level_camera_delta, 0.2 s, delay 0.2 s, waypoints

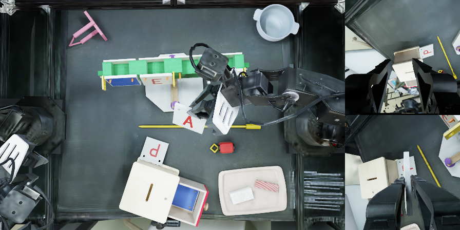R 37 560 34, -71 70 -13, 37 52 77, 7. L -313 562 -100, 24 96 -15, 56 -1 83, 32. Camera 862, -1 100 4, 100 1 0

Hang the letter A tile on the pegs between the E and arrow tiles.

R507504528550462504493 L498506497499498504499
